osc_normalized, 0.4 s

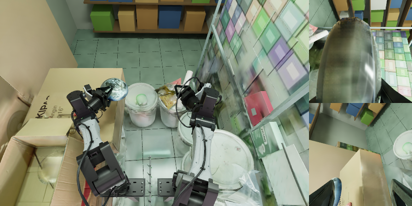R 371 -133 410, 85 42 -32, -7 -51 -86, 71. L 395 197 381, 84 -52 -18, 15 -11 98, 39. Camera -94 1 1041, 54 -2 -84, -1 -100 2

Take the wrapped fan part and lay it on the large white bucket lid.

[-0.072, 0.081, -0.049, 0.281, -0.052, 0.071, -0.45, 0.028, -0.357, -0.032, -0.041, -0.061, -0.141, 0.41]
